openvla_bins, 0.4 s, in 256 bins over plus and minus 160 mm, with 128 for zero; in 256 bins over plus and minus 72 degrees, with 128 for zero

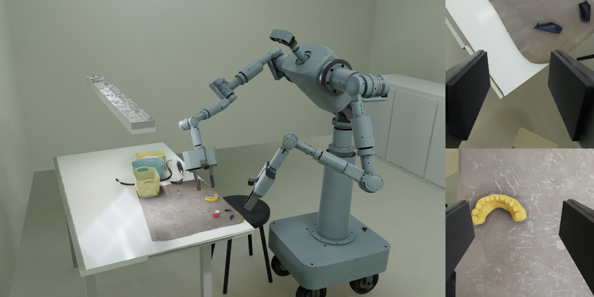R -78 175 1849, 19 98 -7, -89 15 -43, 65. L 109 225 1624, -47 80 37, 17 -34 93, 46. Camera 866, 0 -94 -34

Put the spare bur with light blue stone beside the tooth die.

53 121 154 125 154 137 186 128 128 128 128 128 128 131
